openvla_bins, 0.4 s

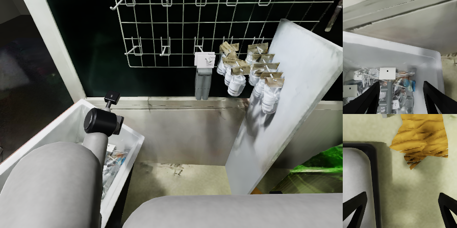R 380 414 607, 11 59 80, 99 -9 -7, 89. L -229 36 661, -5 11 99, 96 27 2, 55. Base. Camera 1012, -2 -70 -72

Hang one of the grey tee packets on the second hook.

128 128 128 128 128 128 253 116 137 131 122 127 126 157 128 128 128
